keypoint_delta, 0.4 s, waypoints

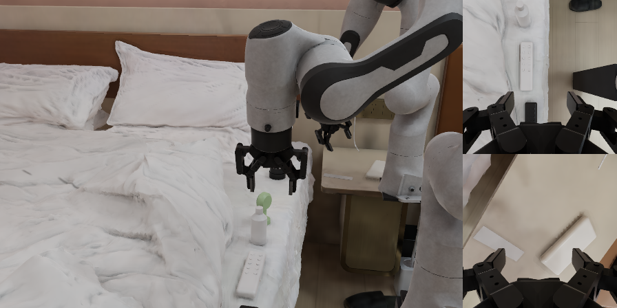R 418 614 1792, 46 89 1, 81 -43 39, 84. L 80 398 896, 5 96 26, 98 0 -20, 68. Camera 734, 0 34 94, 100 0 0

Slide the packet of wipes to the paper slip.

R613533527521476432477523499 L500500500505500499496500501
